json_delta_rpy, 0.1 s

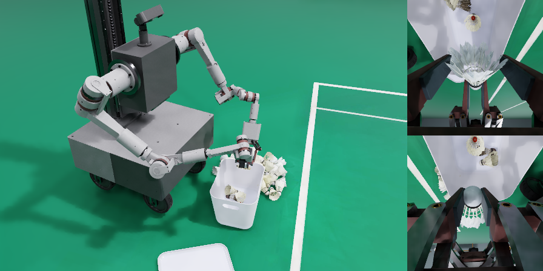R 567 47 309, -11 51 -85, -98 -21 1, 23. L 558 97 305, 9 -46 -88, 98 20 0, 67. Base. Camera 1042 -1271 1435, -39 73 -56, 88 47 0

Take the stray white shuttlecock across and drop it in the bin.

{"right": {"grip": 0.26}, "left": {"rotation": {"roll": -0.1, "pitch": 0.0, "yaw": 0.2}, "grip": 0.89}}
